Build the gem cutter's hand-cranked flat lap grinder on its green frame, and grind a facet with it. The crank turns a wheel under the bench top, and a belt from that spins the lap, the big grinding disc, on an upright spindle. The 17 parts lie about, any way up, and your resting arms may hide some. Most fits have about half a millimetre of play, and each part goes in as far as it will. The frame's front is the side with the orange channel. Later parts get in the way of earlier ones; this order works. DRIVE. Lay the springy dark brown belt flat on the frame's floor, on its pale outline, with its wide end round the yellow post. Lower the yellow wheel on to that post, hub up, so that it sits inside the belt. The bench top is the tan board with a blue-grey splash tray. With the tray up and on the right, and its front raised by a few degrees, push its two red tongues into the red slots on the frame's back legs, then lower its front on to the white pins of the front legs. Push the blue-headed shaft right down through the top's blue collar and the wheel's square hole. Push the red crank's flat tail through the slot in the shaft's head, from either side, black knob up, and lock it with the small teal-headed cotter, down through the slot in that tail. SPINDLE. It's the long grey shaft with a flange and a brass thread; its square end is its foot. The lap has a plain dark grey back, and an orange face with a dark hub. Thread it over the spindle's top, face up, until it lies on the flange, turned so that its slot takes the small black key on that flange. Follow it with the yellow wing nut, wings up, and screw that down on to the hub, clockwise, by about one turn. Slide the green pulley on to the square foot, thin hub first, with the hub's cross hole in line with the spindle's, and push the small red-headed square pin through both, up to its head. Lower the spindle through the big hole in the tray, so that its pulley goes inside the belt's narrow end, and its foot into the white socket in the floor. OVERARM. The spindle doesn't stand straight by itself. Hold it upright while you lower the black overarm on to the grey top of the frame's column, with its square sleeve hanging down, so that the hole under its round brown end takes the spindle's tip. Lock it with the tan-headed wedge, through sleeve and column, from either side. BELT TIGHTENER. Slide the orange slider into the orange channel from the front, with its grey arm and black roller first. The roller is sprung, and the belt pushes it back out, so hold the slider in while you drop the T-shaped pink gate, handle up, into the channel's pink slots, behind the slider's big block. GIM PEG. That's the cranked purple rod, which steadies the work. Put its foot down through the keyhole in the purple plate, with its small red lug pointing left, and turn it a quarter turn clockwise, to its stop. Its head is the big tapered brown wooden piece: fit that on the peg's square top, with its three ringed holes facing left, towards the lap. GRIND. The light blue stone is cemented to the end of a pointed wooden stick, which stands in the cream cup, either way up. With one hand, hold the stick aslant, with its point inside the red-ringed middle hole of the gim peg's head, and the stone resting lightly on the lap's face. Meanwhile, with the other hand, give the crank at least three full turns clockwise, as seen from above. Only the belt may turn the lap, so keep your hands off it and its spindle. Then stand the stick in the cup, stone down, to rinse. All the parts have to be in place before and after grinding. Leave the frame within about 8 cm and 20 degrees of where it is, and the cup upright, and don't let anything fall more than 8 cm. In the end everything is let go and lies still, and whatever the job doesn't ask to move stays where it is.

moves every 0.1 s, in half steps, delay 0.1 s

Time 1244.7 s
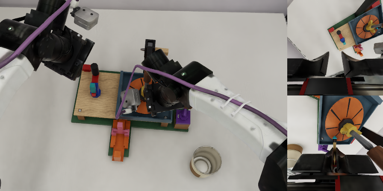C564 R527695347493596527476473593009 L461668352520585548587507451046

L518544527498500489500
L516544523497498491500
L513540521496498492500
L512536518496498492500
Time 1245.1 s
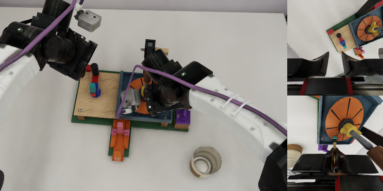C564 R527695347493596527476473593009 L462674355521586547587505451046

L510532514496498492500
L509530511496498492500
L509530511496498492500
L509532511496498492500
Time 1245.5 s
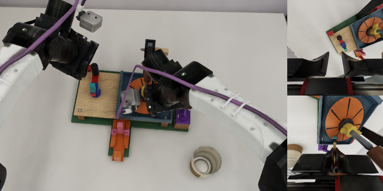C564 R527695347493596527476473593009 L463677357522586547587504451046

L509530508494498494500
L508524506496498495500
L508518503496498495500
L506514502497498493500
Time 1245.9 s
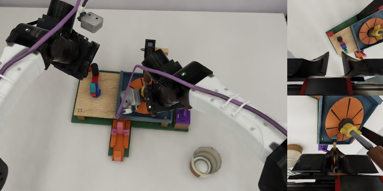C564 R527695347493596527476473593009 L463679358522586546587504452046

L507514500496498495500
L507514500496500495500
L506512499496500495500
L504510501
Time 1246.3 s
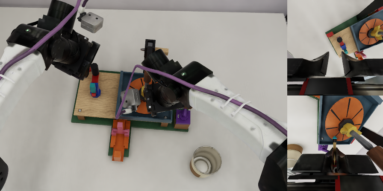C564 R527695347493596527476473593009 L464680358523586546588502452046

L503506499
hold
hold
hold
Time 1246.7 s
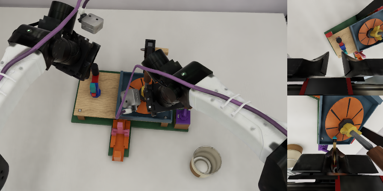C564 R527695347493596527476473593009 L464681358524586545588501452046

hold
L518506509
L534514518
L542516523
L542514528
L537502527507500500500
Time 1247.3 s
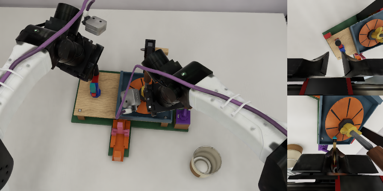C564 R527695347493596527476473593009 L467686359524588542588499452046

L527492528510500499500
L518488527512500501500
L515490524511500502500
L513492523509500501500
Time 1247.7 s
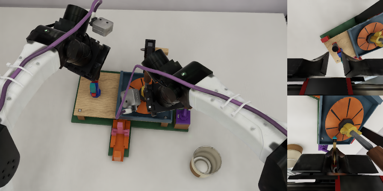C564 R527695347493596527476473593009 L470688361525587542588498452046

L514496522508500503500
L512498522508500503500
L513496523508500503500
L511490519509500501500
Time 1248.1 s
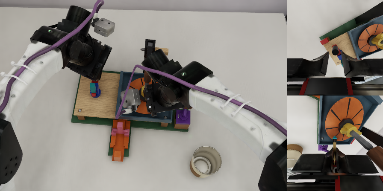C564 R527695347493596527476473593009 L471691363525587542588498452046

L511484517509500501500
L510480514509500501500
L509480511508500503500
L508482510508500503500
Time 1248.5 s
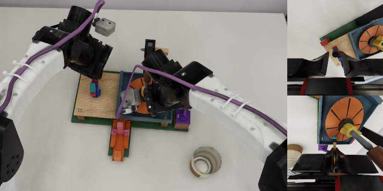C564 R527695347493596527476473593009 L471692364525587542588498452046

L508482510508500503500
L506484509508500503500
L502488508
L499492504
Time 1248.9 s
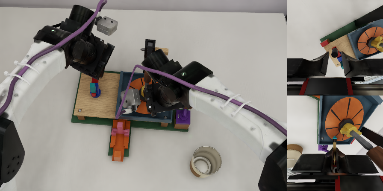C564 R527695347493596527476473593009 L473690365525586544587500451046

L498494503
L499496502
hold
hold
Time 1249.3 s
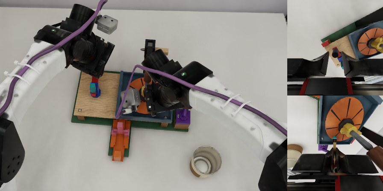C564 R527695347493596527476473593009 L472690365524586545588501452046

hold
L501500498498500499460
L501500498498500499460
L501498498498500499466
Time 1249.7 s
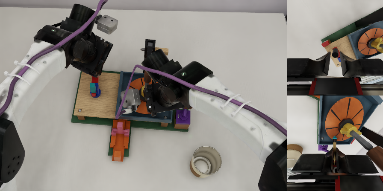C564 R527695347493596527476473593009 L472690365524586545588501452028

L498500499500500500481
L498500499500500500481
L498500499500500500481
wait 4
R501498498 L528502490
L555504482
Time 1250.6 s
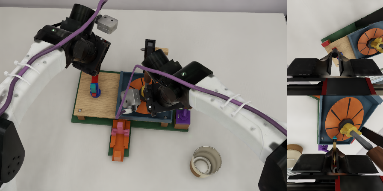C564 R527695347493596527476473593009 L473689365524586545588501452021

L571504458
L575504437
L559508412496500495490
L539508391493500496490
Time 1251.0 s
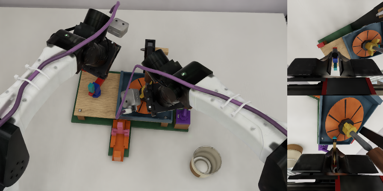C564 R527695347493596526476473593009 L481689361522585548588505452021

L501508390492500494490
L476508402489498498490
L459510417490496501490
L463510437489498502490
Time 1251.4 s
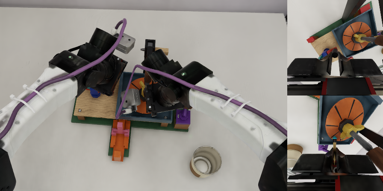C564 R527695347493596526476473593009 L484689350526583549587501451021

L460510452489498505490
L457510459491500506490
L452510463491498506490
L451510465491498506490
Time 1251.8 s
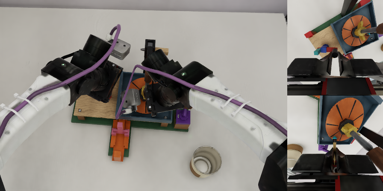C564 R527695347493596526476473593009 L482689346527583548587500451021

L452510471493500507490
L451510472493500507490
L448512473493500510490
L447512472493500510490
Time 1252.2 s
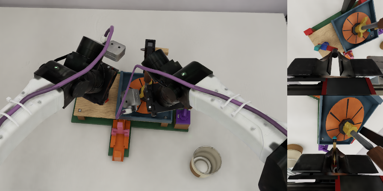C564 R527695347493596526476473593009 L479689344529583547587497451021

L449512476494500513490
L454512479495498511490
L459512482495498511490
L465512484495498511490
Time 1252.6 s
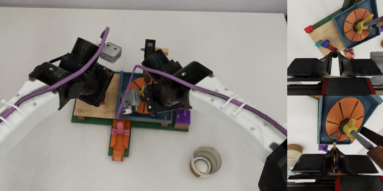C564 R527695347493596526476473593009 L477689343529584546587497451021

L465512484495500511490
L465510484495500511490
L467510485495500511490
L472510488496498509490
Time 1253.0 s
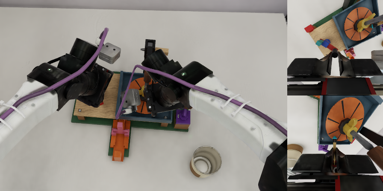C564 R527695347493596526476473593009 L476689342528584546587497451021

L479510491497498508490
L488510492498498506490
L496508495
L503508495
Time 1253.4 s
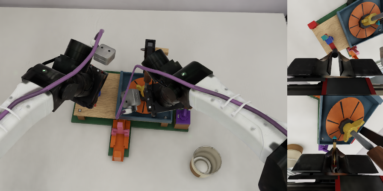C564 R527695347493596526476473593009 L472689342525585547588500452021

L506508494
L506508494
L505508496
L505506496
L505506496
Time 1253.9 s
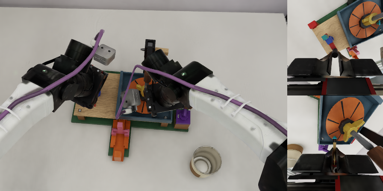C564 R527695347493596526476473593009 L472689342525585547588501452021

L505506496
L502506497
L501506498
L501506498
L501506498
L501506498
L501506498
L501506498
L501506498
L473506508
L444506515
L432504537
L420506559
L432504584502502508490
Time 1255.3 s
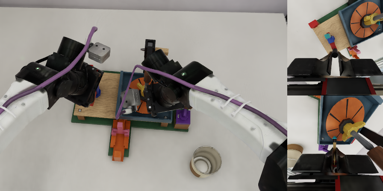C564 R527695347493596526476473593009 L466689344526585545589497454021

L462502604503506507490
L510500600504512505490
L540500592503514502490
L543500562503512502490
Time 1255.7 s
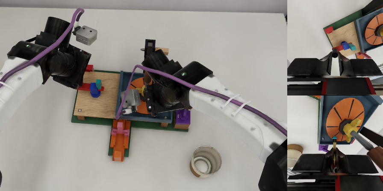C564 R527695347493596526476473593009 L462689356523586545590499456021

L559500549504512501490
L575500538504510501490
L597498524506508499490
L618500511508508496490
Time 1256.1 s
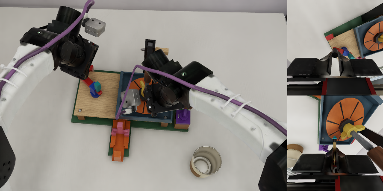C564 R527695347493596526476473593009 L468689364520587544589502455021

L613502472504506493490
L605502443499506490490
L584506414494506487490
L558504392492506487490
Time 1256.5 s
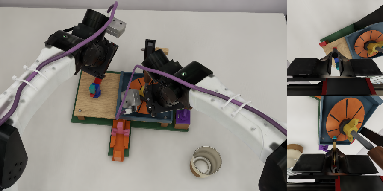C564 R527695347493596526476473593009 L480689362520584550589506454021

L511506387489504491490
L470506391487500494490
L434504415488500497490
L416504439491498499490
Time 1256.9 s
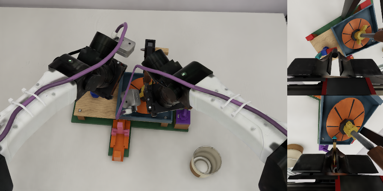C564 R527695347493596526476473593009 L483689347525584548587503451021

L406502476494498498490
L400504503
L407502534
L415504559499506504490
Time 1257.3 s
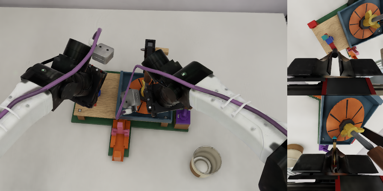C564 R527695347493596526476473593009 L471689342526585546589498454021

L444502583501508506490
L473500598501510506490
L507500594504512505490
L530500580506512502490
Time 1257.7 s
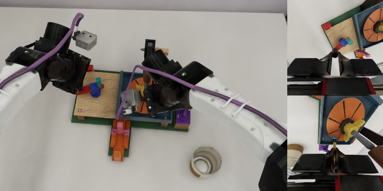C564 R527695347493596526476473593009 L461689355523587544590498457021

R501498503 L540500563506512502490
R501498503 L532500546504512501490
R501498503 L539500536507510500490
R501498503 L542498531507510500490
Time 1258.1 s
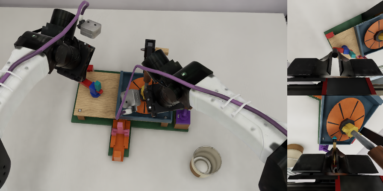C564 R527695347493596526476473593009 L464689361523587544590499456021

R501498503 L543498526506510499490
L545500526506508499490
R501498503 L545500523505508496490
R501498503 L546500521505508496490
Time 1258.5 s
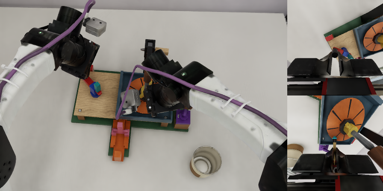C564 R527695347493596526476473593009 L466689362521587544589502455021

R501498503 L548500522504508493490
L550500522504508493490
L544500517504508493490
R501498503 L537500513503506495490
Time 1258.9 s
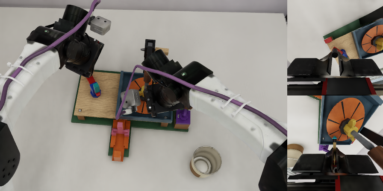C564 R527695347493596526476474593009 L468689364521587545589502454021

L531500511502506494490
L531500511502506494490
L531500511503508492490
L531500511503508492490
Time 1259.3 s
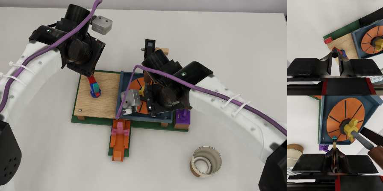C564 R527695347493596526476474593009 L469689364520587545589503455021

L529500510503508492490
L531500511503508492490
L531500511504508493490
L531500511503508492490
L529500510503508492490
L531500511503508492490
L529500510503508492490
L529500510503508492490
L531500511504508493490
L559500501503508492490
L588500491503508492490
L589500490503508492490
L597502466501510488490
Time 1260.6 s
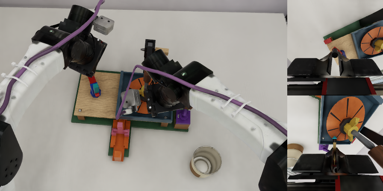C564 R528695347494596526476473593009 L471689364517586548590507456021

L600504440497510486490
L576504411494508487490
L551504392492506490490
L505506388488504492490
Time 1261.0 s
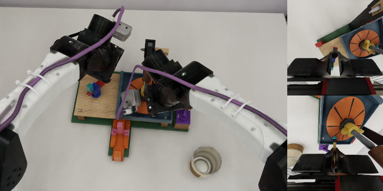C564 R528695347494596526476474593009 L483689358523583551588505452021

L466506393487500494490
L433504417488498497490
L415504441492498497490
L405502480494498498490
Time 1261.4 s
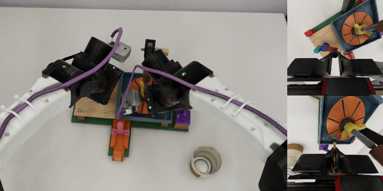C564 R528695347494596526476474593009 L478689343525584547588501452021

L400504505
L411502539
L426504561499508504490
L456502581502510504490
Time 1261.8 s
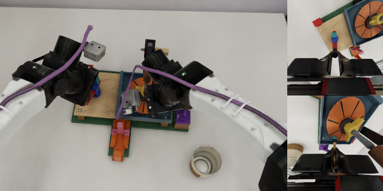C564 R528695347494596526476474593009 L466689344524585546590498456021

L478500594502510504490
L514500594502512504490
L543500591503512502490
L542500564504512501490
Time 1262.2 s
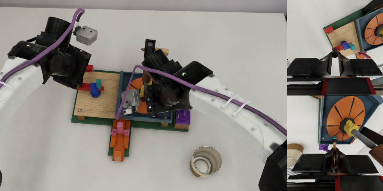C564 R528695347494596526476474593009 L462689356523587545590499457021

L560500547506512499490
L577498537506510499490
L597498521506510499490
L612500505505508496490
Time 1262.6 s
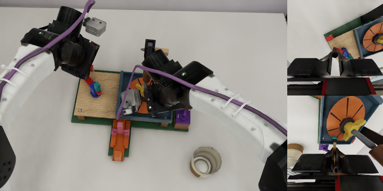C564 R528695347494596526476474593009 L467689363521587545589502455021

L609500470503506495490
L602502441498506492490
L579504414495506489490
L552504393492504490490
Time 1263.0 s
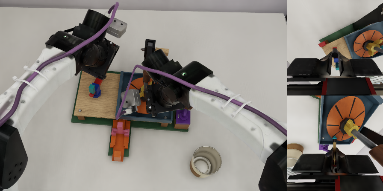C564 R528695347494596526476474593009 L479689362520585549588506453021

L507504396491502492490
L476504414489498495490
L466502436492498494490
L472502462493498496490
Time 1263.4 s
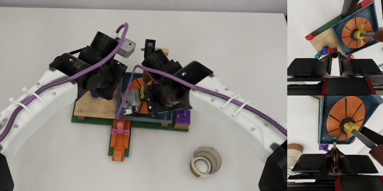C564 R528695347494596526476474593009 L482690346524585547587503451021

L471502476495498497490
L471502483495498497490
L468502483
L468502486
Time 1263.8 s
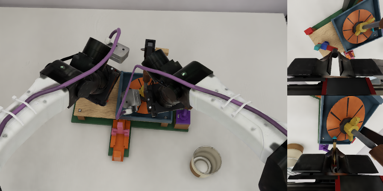C564 R528695347494596526476474593009 L479689343524585547588502452021

L470502487
L472504488
L469504489
L469504489
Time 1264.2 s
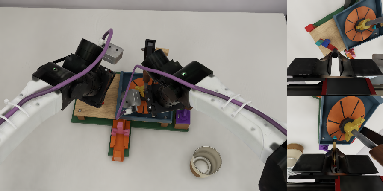C564 R528695347494596526476474593009 L476689342525585547588500453021

L475504491
L481504492
L487504494
L489504495
